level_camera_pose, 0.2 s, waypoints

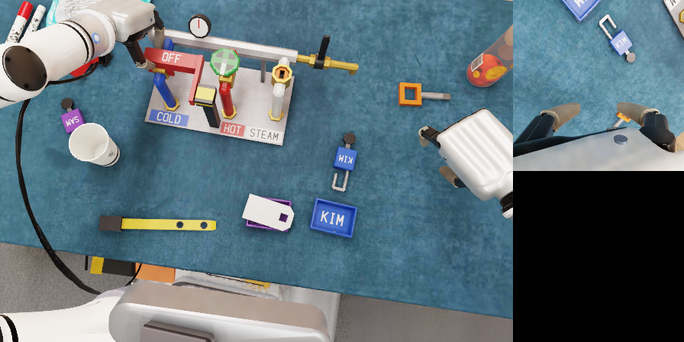R 279 565 153, -11 98 17, -55 -20 81, 42, tips -3 66 126, -2 130 133, -9 86 77, -27 85 72, -46 91 69. L -188 606 351, 21 95 -24, 22 19 96, 27, tips -2 71 134, 0 122 141, 10 86 85, 28 87 81, 46 93 78. Camera 755, -1 97 22, 100 1 0
R570641288489598517445480581042t500500500i500500500m500500500r500500500l500500500 L453651338521595476522519596027t500500500i500500500m500500500r500500500l500500500

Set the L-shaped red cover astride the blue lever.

R570641288488598517445480581049 L453652338521595476522519596000
